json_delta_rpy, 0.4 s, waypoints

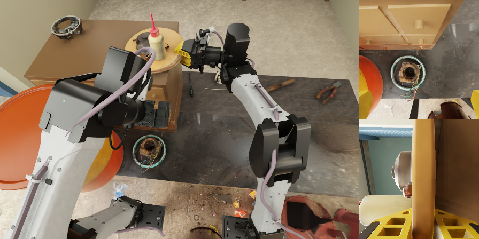R 494 94 392, 9 100 1, 1 0 -100, 13. L 271 161 384, 47 2 -88, 1 -100 -2, 94. Camera 56 9 795, 44 11 -89, 13 -99 -6

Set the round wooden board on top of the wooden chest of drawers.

{"right": {"position": {"x": 2.6, "y": 1.9, "z": -12.8}, "rotation": {"roll": 0.0, "pitch": 0.6, "yaw": 0.1}, "grip": 0.00}, "left": {"position": {"x": 0.2, "y": 0.0, "z": 0.3}, "rotation": {"roll": 0.0, "pitch": -0.1, "yaw": 0.0}}}
